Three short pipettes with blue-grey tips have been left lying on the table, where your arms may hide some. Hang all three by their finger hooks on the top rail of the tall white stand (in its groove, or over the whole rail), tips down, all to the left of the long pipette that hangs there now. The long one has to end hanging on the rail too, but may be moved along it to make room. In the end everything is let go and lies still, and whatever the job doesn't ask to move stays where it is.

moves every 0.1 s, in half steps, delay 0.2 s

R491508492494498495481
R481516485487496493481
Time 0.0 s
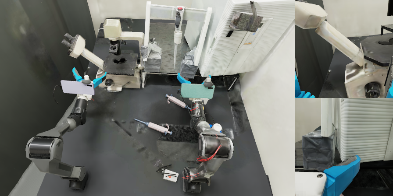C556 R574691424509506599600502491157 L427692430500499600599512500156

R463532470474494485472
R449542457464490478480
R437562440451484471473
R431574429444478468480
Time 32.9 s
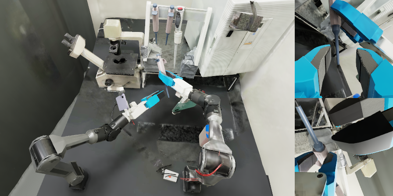C556 R526678411446530578418461458029 L525683384572501570540417460044

R496450499511500503490
R497464499509498501490
R497480499
R497492499
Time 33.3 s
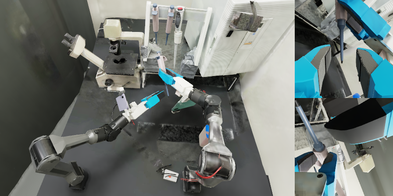C556 R526672411446526580418461457029 L525683384572501570540417460044

hold
hold
hold
hold
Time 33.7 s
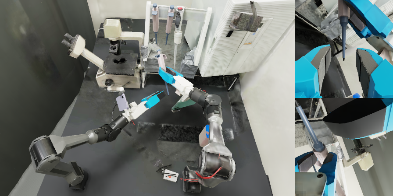C556 R525671411445525580419462456029 L525683384572501570540417460044

hold
hold
hold
L506508505495502504500
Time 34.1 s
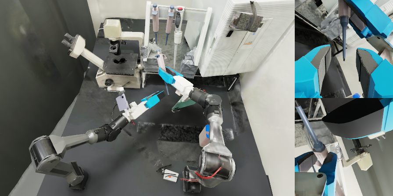C556 R525671411445525580419462456029 L525683384572501570540417460044

L509518510490504507500
L517502520488504510500
L521480527490504509500
L528472535495502504500
L533478538
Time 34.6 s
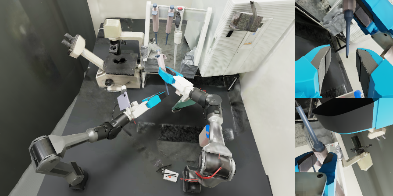C556 R525671411445525580419462456029 L528685385573509567542416465044

L533496538
L530510535
L518512524501500502460
L507506517503500501460
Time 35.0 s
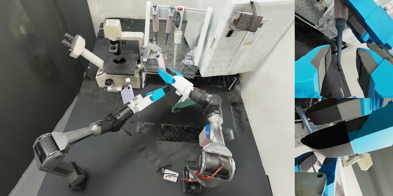C556 R525671411445525580419462456029 L533681390573509567542416465044

L502500512503500501471
L501496510502500499491
L501494508502498499493
L501494508502498499493
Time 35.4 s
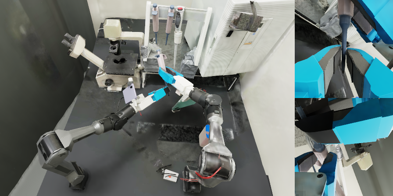C556 R525671411445525580419462456029 L533683391574510567543417465007

L501494508502498499493
R498504501500500500523 L500494506
R497504499500500500523 L500494506
R497504499498500501517 L499496504
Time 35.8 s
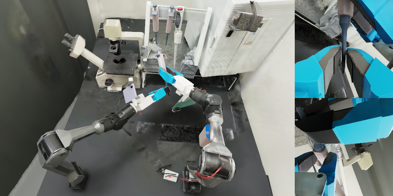C556 R526670411445524580419462456033 L534683391574510567543417465007

R500506500 L499494503
R500506500 L498490501
R499506498 L499492498
R500506500 L499492498
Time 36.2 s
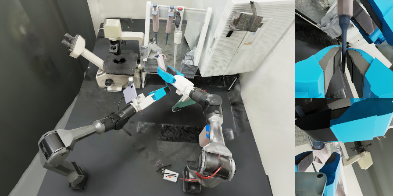C556 R526670411445524580419462456050 L534684392573510567543416467007

R509504489 L499494498
R518500477 L499494498
R528492456499500498505 L499494498
R536484440499500498505 L500494500
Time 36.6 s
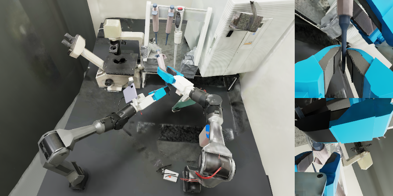C556 R526670410445524580419462456050 L534684392573510568543417466007

R573494460499512496507 L497482509511498501493
R606506485498524494505 L493470519520496504493
R623518509498534494500 L487446540540488513493
R622520520498536494500 L485428557557482520493
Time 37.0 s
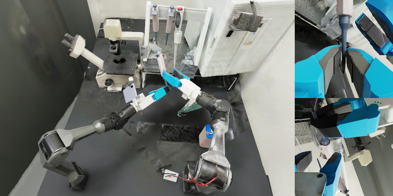C556 R537668404450525583416464461058 L534682393573509568544418463007

R598516519499530496500 L474412577569470526493
R584512520499526498500 L468402590577460530493
R552508511499516498500 L459398595577450532493
R531506505500510500500 L454394592575444533493
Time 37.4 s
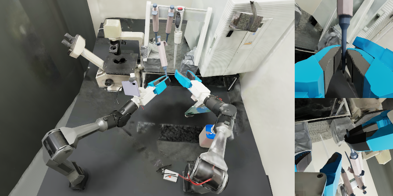C556 R552671407464527589410465474058 L531668403564491576559443444007

R520504502 L454400586570440536493
R516504503 L454408580567438540493
R516500503 L468436577548448537493
R516500503 L479462580531460532493
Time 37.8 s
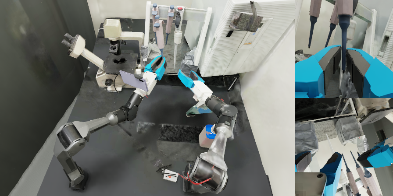C556 R554671407466527590409465476058 L524650419542467584585481450007

R511500503 L493488571513478521493
R507498502 L502506560504490511493
R503498501 L508518539498498507493
L511522522497502505493
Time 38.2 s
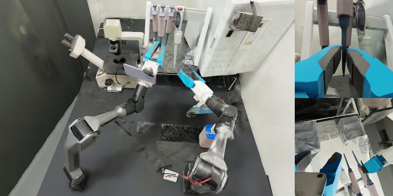C556 R556672407468527591409465478058 L521642430532458585593499464007

L516520505497504505493
L517518501497504505493
L517516501497504505493
L515516501497502505493
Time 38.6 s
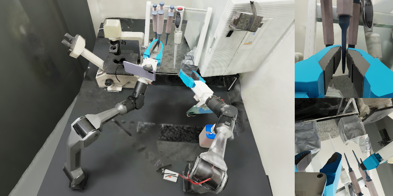C556 R556671407468527591409465478058 L521643432532459585594499465007

L513514500
L508510499
L506504498
hold
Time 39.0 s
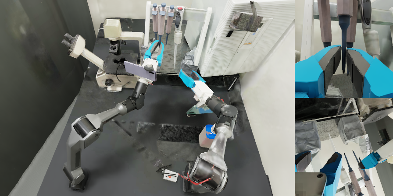C556 R556671407468527591409465478058 L522645433533460586593501464007

hold
hold
hold
hold
hold
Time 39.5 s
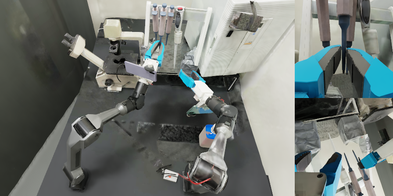C556 R556671407468527591409465478058 L523645432534460585593501464007

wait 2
L493496519
L491492537499502498493
L493496559
L496502573
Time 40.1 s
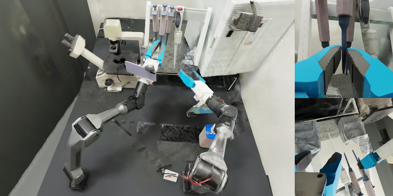C556 R556671407468527591409465478058 L524644434534460585593501463007

L498506568
L499508557
L503508543
L503504535
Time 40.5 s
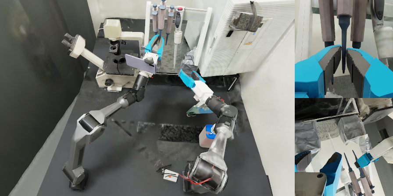C556 R556671407468527591409465478058 L523645445534461585593500463007

L500510525
L496520520
L493526513
L492536509
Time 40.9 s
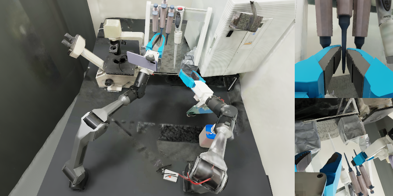C556 R556671407468527591409465478058 L524646448535460585593501463007

L492544507
L490546503
L489532504499498498519
L489518504501498497519
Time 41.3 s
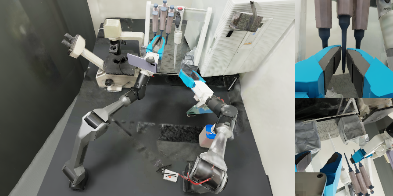C556 R556671407468527591409465478058 L525651449535461585593501462007

L490506503501498497513
L491508505
L492514507
L492514507
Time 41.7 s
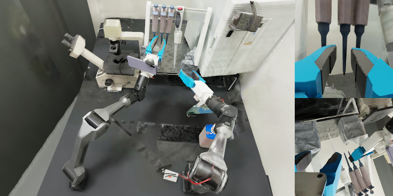C556 R556671407468527591409465478058 L524652448534459585593500463025

L489520497
L486526488
L482530476
L477524467
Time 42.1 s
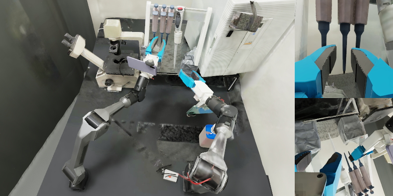C556 R556671407468527591409465478058 L524654447534460585593501463025

L474516458499500498510
L475512453499500498510
L489498453507498510514
L499482456515492522511
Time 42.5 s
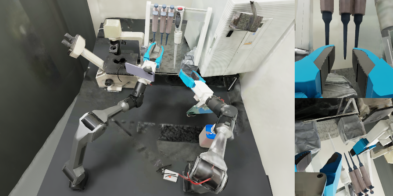C556 R556671407468527591409465478058 L521660441535462585593501463034

L509470455522488535514
L516466451527486544510
L511482429520494544510
L503500411511502541507
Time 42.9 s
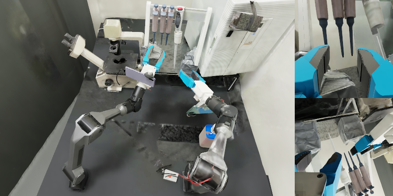C556 R556671407468527591409465478058 L522658435537460584593519468052

L478528417485514513500
L458546434465522488500
L459550456459520477500
L466546471464516478500
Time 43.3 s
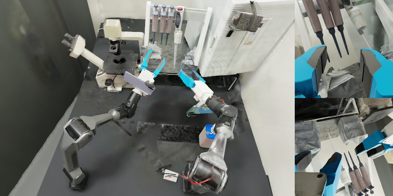C556 R556671407468527591409465478058 L518660421546466582588529463059

L479532488477508488500
L490522495488504495500
L499514498494502500500
L499510498
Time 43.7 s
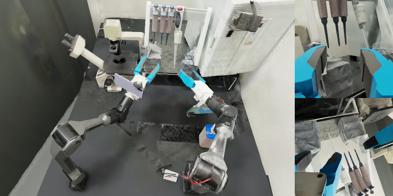C556 R556671407468527591409465478058 L513664418547473584588514455059

L499508498
L499508498
L500506500
L500504500
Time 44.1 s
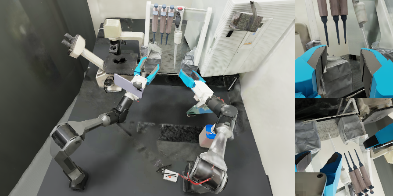C556 R556671407468527591409465478058 L513664418547474584588514455059

hold
hold
hold
hold
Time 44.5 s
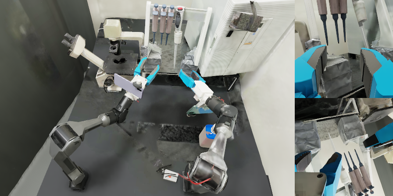C556 R556671407468527591409465478058 L513665418548475584588514454059

hold
hold
hold
hold
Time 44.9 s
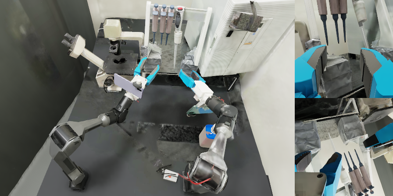C556 R556671407468527591409465478058 L513665418548475584588514454059

hold
hold
hold
hold
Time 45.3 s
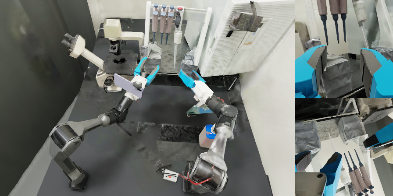C556 R556671407468527591409465478058 L513665418548475584588514454059

hold
hold
hold
hold
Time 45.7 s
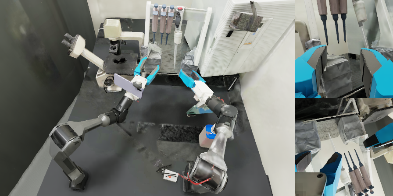C556 R556671407468527591409465478058 L513665418548475584588514454059

done
